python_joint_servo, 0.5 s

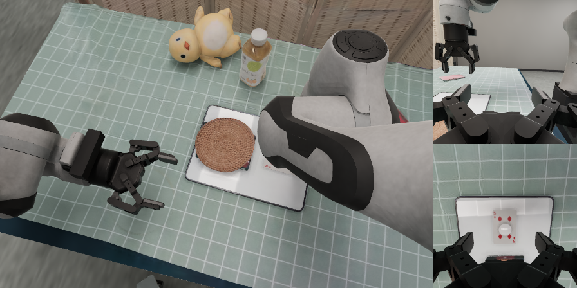R joints 12 16 5 -127 -2 143 63, 526 -88 117, 0 0 -100, -100 -2 0, 85. L joints 28 23 -2 -146 -68 87 124, 353 152 155, 6 -100 0, -100 -6 0, 85. Camera 192 3 785, 39 12 -91, 29 -96 0
right.servo_j([0.213, 0.273, 0.085, -2.220, -0.040, 2.490, 1.095])
right.gripper.move(0.085)
left.servo_j([0.494, 0.403, -0.043, -2.542, -1.182, 1.512, 2.169])
left.gripper.move(0.085)

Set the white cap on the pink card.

finish()
